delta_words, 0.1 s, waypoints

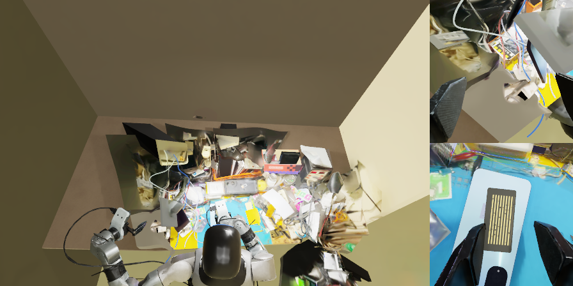R 31 1189 349, -13 83 54, 96 -3 27, 45. L -318 971 270, 44 59 67, 86 -6 -51, 82. Camera 1229, 0 84 55, 100 0 0

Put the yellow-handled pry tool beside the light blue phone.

R right 30 up 10 near 20 tipnear 1 ccw 17 tipright 1 close 9 L right 0
